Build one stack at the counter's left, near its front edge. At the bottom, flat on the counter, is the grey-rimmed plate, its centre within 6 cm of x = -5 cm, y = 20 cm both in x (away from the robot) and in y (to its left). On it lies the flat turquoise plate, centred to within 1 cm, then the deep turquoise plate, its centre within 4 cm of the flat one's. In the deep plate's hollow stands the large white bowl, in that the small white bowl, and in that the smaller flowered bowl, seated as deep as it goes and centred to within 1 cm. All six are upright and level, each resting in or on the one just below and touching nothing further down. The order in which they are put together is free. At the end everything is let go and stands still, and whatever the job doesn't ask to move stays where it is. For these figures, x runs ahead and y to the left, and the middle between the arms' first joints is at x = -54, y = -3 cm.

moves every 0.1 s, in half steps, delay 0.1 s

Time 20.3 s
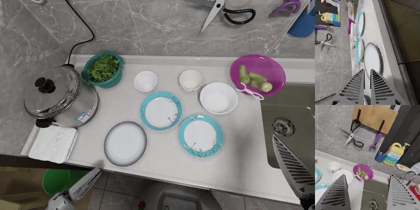C564 R566578264523537590593464491118e511598138 L422648251552538577480593468016e364548137

L561502516502508500500
L568502519502510502500
L566500520503510504500
L568500519503510504500
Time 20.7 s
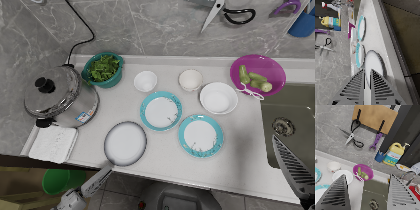C564 R566578264523537590593464491118e511598138 L435649253556537574480593468016e364552140

L572502517503512504500
L572502519505514505500
L572502521505512505505
L572502521505512505505
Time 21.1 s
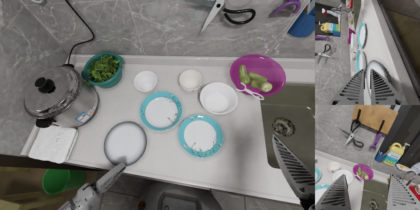C564 R566578264523537590593464491118e511598138 L449650256561538570478592469018e365558145

L570500521505512503500
L569500523507512505500
L571500523507512505500
L569498525505512505500
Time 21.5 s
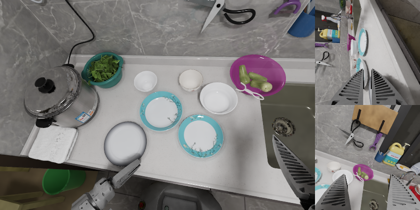C564 R566578264523537590593464491118e511598138 L464651258566538565476593471020e367565151

L569498525505512505500
L571500525507512503500
L569500525507510503500
L565502526507510505505
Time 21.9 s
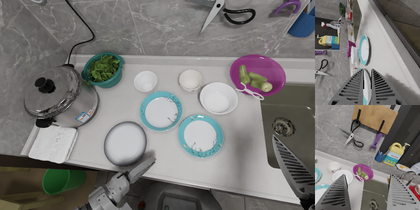C564 R566578264523537590593464491118e511598138 L478652261570538561474593472020e370572157

L567500526507510505505
L561500525505510503500
L540498520505508503500
L527508518505506503500
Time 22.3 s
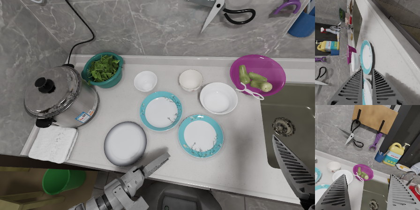C564 R566578264523537590593464491118e511598138 L490652264573537557473593475025e374579163

L525518514505504505500
L523518515505504505500
L518514513505502503500
L514514512505502503500
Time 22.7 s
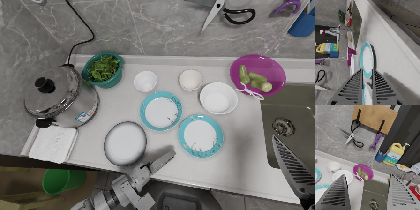C564 R566578264523537590593464491118e511598138 L495654266574537556472593475025e377583166

L509512509505502503500
L508510509505502503500
L509510505503504504500
L509508505503504504500
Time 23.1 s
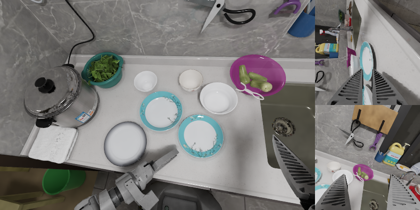C564 R566578264523537590593464491118e511598138 L498656267575537555472593476025e379585168

L507510505503502506500
L505510505503502506500
L501508506505502503500
L497506505
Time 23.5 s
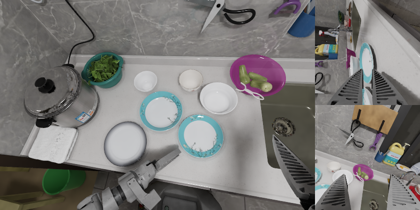C564 R566578264523537590593464491118e511598138 L499656268575537555472593476025e380586169

L498506500
L498506500503502506500
L498506500503502506500
hold
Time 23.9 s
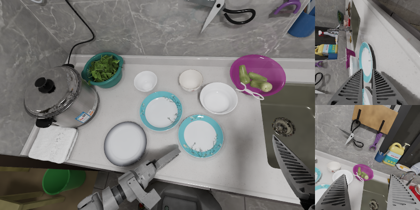C564 R566578264523537590593464491118e511598138 L499657268575538555470593477025e380586169

hold
hold
hold
L509510505
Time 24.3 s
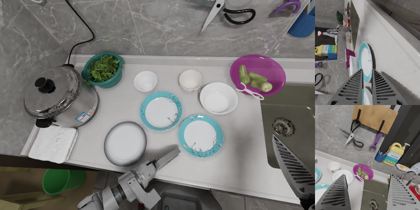C564 R566578264523537590593464491118e511598138 L499657268575538555470593477025e381586170

L516520510
L517524516
L519524517
L523516519
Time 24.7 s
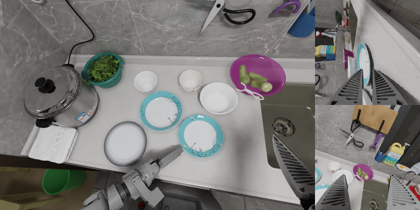C564 R566578264523537590593464491118e511598138 L502662270575538555469592477025e384589172

L526508522
L528504524
L528504524
L517502516500500498475
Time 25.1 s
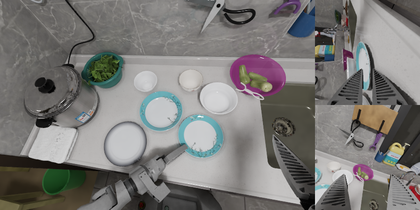C564 R566578264523537590593464491118e511598138 L508663274575538555469593477025e388592175

L505502507500500500475
L502500502500500500492
hold
L502496502
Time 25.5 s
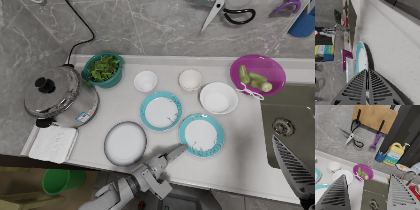C564 R566578264523537590593464491118e511598138 L508664274575538555469592477004e388592175

hold
L495484495
L490470487
L488454488
L492442491
L497456496
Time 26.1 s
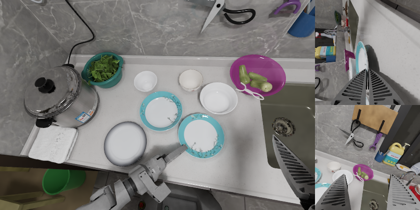C564 R566578264523537590593464491118e511598138 L507656273574538555468592479004e386591173

L499482496
hold
L498496502
L498496502
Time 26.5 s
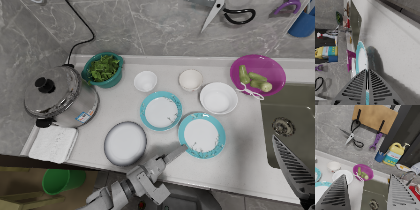C564 R566578264523537590593464491118e511598138 L507654272575538554468592479004e385590172

L498496502
hold
hold
hold
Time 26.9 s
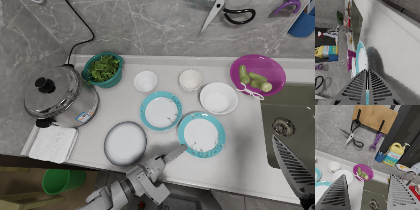C564 R566578264523537590593464491118e511598138 L507654272575538555469593478004e384589172

hold
L480494499500496500496
L459490496500494500496
L442490489498492500496
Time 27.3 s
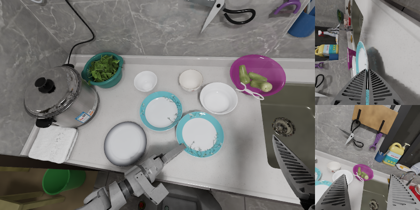C564 R566578264523537590593464491118e511598138 L503652273573538557470593477004e382587170

L433490484498492500496
L437492484498494500496
L436496482498494500496
L433496484498492502496
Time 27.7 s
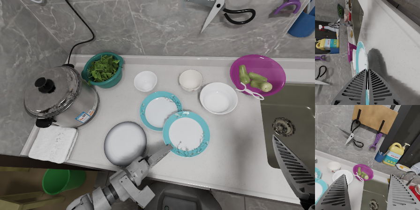C564 R566578264523537590593464491118e511598138 L489649272570538560471592475004e376581164

L432498483498492502496
L434500482498492500496
L430502481496492501496
L430504483496492501496
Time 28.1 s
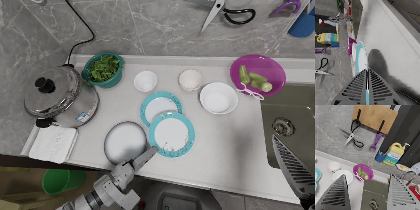C564 R566578264523537590593464491118e511598138 L474648270565539565472592472004e371574158

L432506481498492500496
L432508481498492500496
L430510481496492501496
L430510481496492501496
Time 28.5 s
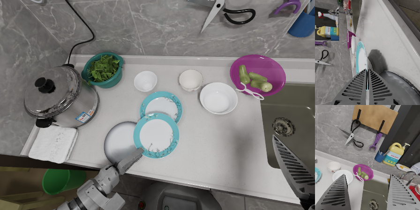C564 R566578264523537590593464491118e511598138 L460648269561540569474592470004e368567152

L430508481496492501496
L432508481496492501496
L432508481496492501496
L430508481496492501496
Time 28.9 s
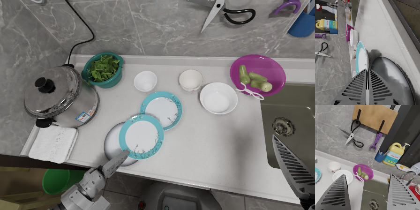C564 R566578264523537590593464491118e511598138 L446648267556541572475591468004e366560147

L430508483496492501496
L432520483498492500496
L435532484498492500496
L451528488498494500496
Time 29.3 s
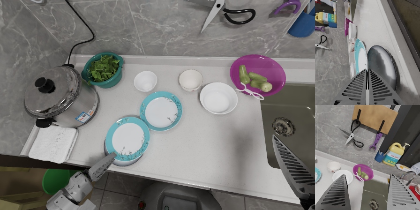C564 R566578264523537590593464491118e511598138 L432651265552542575477591465004e365557144

L477534494
L491548495
L497544496
L500528500
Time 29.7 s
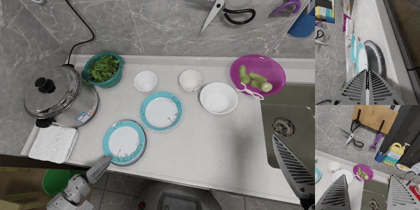C564 R566578264523537590593464491118e511598138 L428658264550542576479591463004e366559145

L504518497
L503516495
L505512495
L505510495
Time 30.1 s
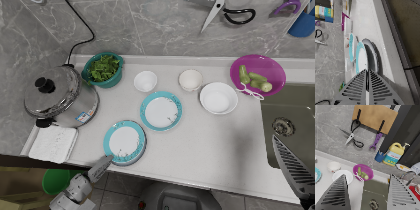C564 R566578264523537590593464491118e511598138 L428660265550542576479591464004e366561146

L505508493501502504514
L505506493501502504511
L505506493501504504509
L503508491499504504500
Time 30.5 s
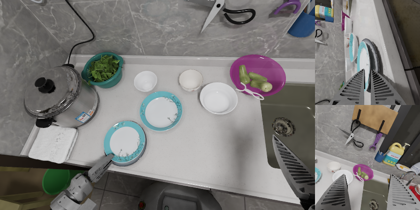C564 R566578264523537590593464491118e511598138 L428660265550542576479591464014e366562146

L503506493
L504504497
L494500487
L484498474
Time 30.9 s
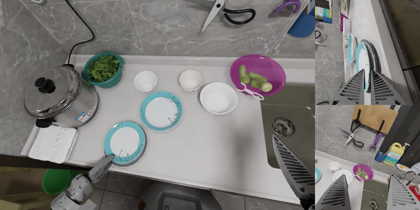C564 R566578264523537590593464491118e511598138 L428661263550543575477590464014e366561145

L478496465
L480496461
L482472466
L487448472
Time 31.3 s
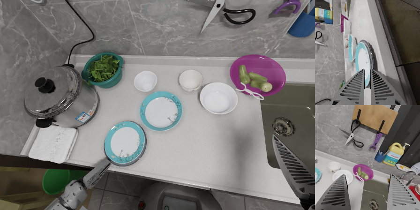C564 R566578264523537590593464491118e511598138 L423657258550542576476591465014e365555141

L492436473
L492432473
L497460480
L500490488497498496500
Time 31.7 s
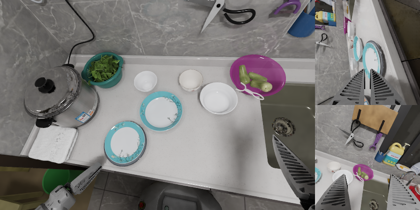C564 R566578264523537590593464491118e511598138 L422645254550543575475590465014e364547136

L500500498
hold
hold
L496498503
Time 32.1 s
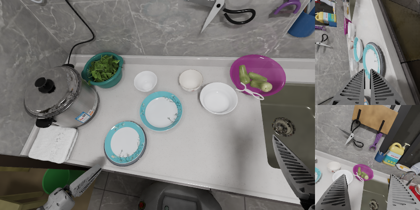C564 R566578264523537590593464491118e511598138 L422646254551543575475590465014e364546136

L496498503
hold
hold
hold
L520500513496496501500
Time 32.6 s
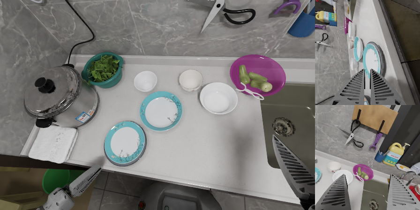C564 R566578264523537590593464491118e511598138 L422645254550543575476590465014e364546136

L541502526492494503500
L557498539492492503505
L560496545491490506505
L563494549491490506500
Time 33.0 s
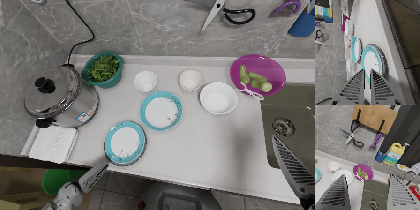C564 R566578264523537590593464491118e511598138 L431648259545550574475586456018e365550137

L540488536496494503500
L540488536498494502505
L553498538493492505505
L563492551493492505500
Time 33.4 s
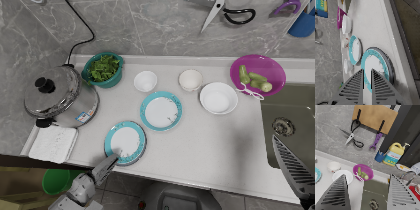C564 R566578264523537590593464491118e511598138 L441649264540556573477583449023e366557141

L538484545499496506500
L536482547501496508500
L548492547495494509500
L556484560495492509500
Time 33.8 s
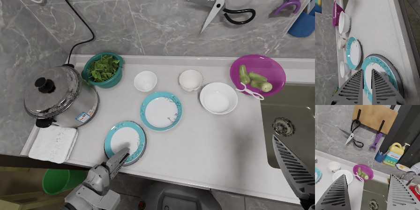C564 R566578264523537590593464491118e511598138 L452651270535563570477578442023e369568149

L533476553503494508500
L533474555503494506508
L545488552497492509508
L546478561499490508500
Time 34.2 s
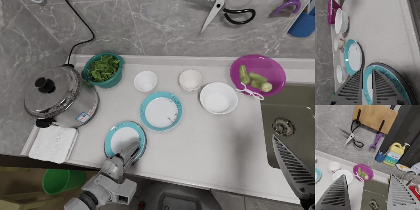C564 R566578264523537590593464491118e511598138 L462651275530568567476573436030e375579161

L530474558503492506500
L518488550503494504500
L513502541501494504500
L510506535503494504500
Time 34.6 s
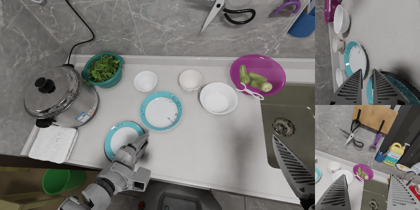C564 R566578264523537590593464491118e511598138 L469652282526570566477571433030e383588170

L505502532505496503500
L502502526503498506500
L500500522503498506500
L497498521
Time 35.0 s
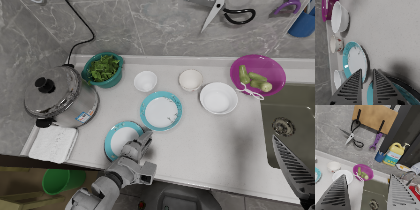C564 R566578264523537590593464491118e511598138 L472654286525571566477571433030e387591174

L497498519
L497498517503496504500
L497498517
L497498517
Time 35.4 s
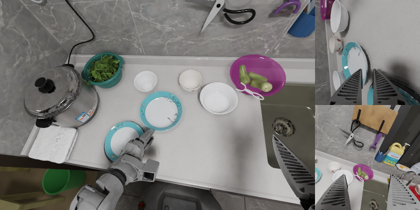C564 R566578264523537590593464491118e511598138 L473655287524571566478570432030e389593176

L492496515
L492492513
L492490511
L489492510
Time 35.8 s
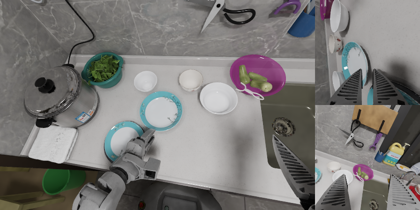C564 R566578264523537590593464491118e511598138 L473655288524571566478570432030e390593176

L489492508
L489492508
L493496505
L496498503
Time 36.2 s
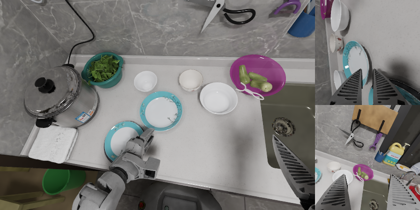C564 R566578264523537590593464491118e511598138 L472655288523571567478571433030e390593176

hold
hold
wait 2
L504512514
L508524525
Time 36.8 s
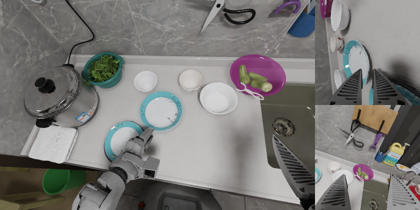C564 R566578264523537590593464491118e511598138 L472655289522571567477571433030e391594177

L514530534
L518532534
L518528523
L516524514
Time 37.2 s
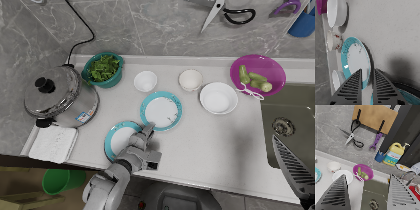C564 R566578264523537590593464491118e511598138 L472661296521570569476572434030e393595180

L516516501495502497470
L514510496495502497470
L513506492495502497488
L513504494
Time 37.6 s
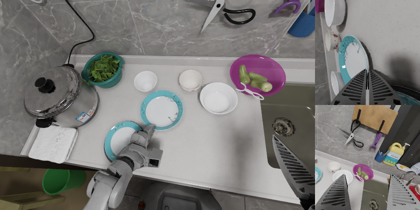C564 R566578264523537590593464491118e511598138 L473662297521571568476571434004e394595182

L514502496
L512502496
L511484490
L510464486
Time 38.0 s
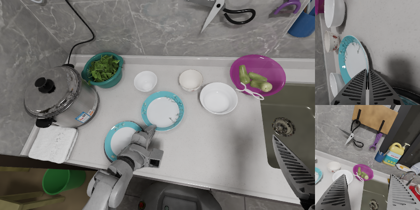C564 R566578264523537590593464491118e511598138 L475662296522571566476570433004e394595182

L505438491
L496422501
L490440512506498501496
L490472512506498501496
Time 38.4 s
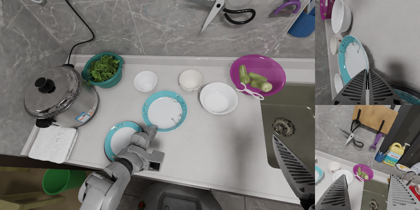C564 R566578264523537590593464491118e511598138 L477651293524572565477570432004e394595182

L489492508
L491492508
L491492509
L491492509
